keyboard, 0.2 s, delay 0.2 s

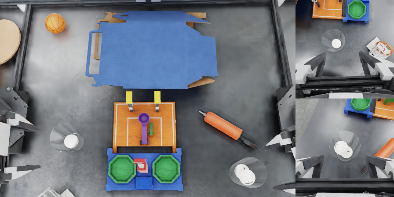R 277 656 33, -57 81 -15, -24 1 97, 80. L -279 624 78, 56 83 8, 8 4 -100, 78. Camera 781, -2 95 30, 100 2 0

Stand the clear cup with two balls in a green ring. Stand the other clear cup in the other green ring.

L> f7 w6
